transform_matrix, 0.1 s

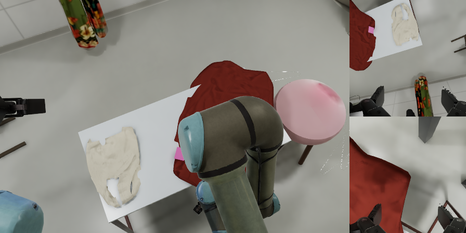R 291 -92 87, 10 -9 -99, -72 68 -13, 87. L 377 351 772, 47 -2 -88, 1 100 -2, 88. Camera 74 52 1335, 42 -3 -91, -6 -100 0
right matrix: -0.690 -0.718 0.097 0.291 -0.724 0.683 -0.093 -0.092 0.000 -0.135 -0.991 0.087; gripper: 0.087
left matrix: -0.884 0.010 0.468 0.377 -0.001 1.000 -0.024 0.351 -0.468 -0.022 -0.884 0.772; gripper: 0.088

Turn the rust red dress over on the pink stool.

right matrix: -0.690 -0.718 0.096 0.291 -0.724 0.683 -0.095 -0.092 0.003 -0.135 -0.991 0.087; gripper: 0.086
